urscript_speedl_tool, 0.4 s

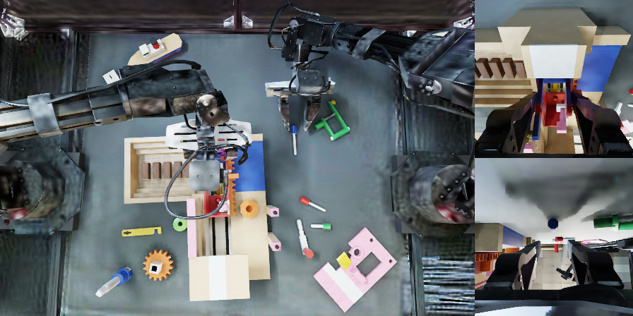R 144 654 164, 3 50 -87, 100 -1 3, 36. L -49 583 72, 0 94 -35, 100 1 3, 44. Camera 699, 0 99 12, 100 0 0

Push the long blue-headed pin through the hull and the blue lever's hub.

speedl(in_tool([0.000, 0.000, 0.000, 0.00, 0.00, 0.00]), a=5) # right
rq_move(106) # right
speedl(in_tool([0.006, -0.001, -0.003, 0.00, -0.13, -0.02]), a=5) # left
rq_move(84) # left
